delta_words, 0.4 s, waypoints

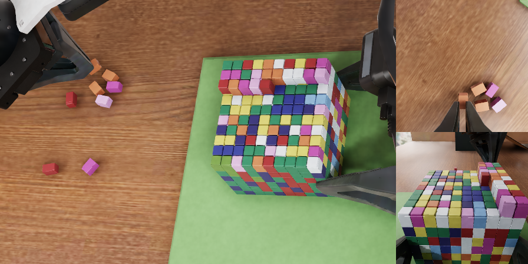R -151 670 336, -98 14 17, 17 0 99, 81. L -374 674 443, 32 94 14, 44 -2 -90, 6. Camera 698, -33 83 44, 93 37 0

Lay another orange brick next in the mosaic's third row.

R right 0 tipaway 0 close 2 L left 4 up 12 away 2 ccw 23 close 5
